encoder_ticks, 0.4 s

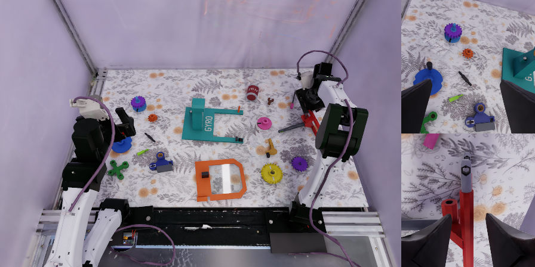R joints -13 118 93 -42 4 -28, 450 -433 79, 39 -16 -91, 20 -95 25, 45. L joints -9 36 46 -30 -5 -15, 258 299 280, 95 3 -30, 10 -97 22, 84. Camera -194 15 965, 51 2 -86, 1 -100 -1
1897,3392,3104,1569,2096,1732,45,1941,2461,2573,1704,1987,1876,84

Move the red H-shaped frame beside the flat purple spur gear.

1896,3392,3092,1581,2096,1732,44,1941,2461,2573,1704,1987,1876,84
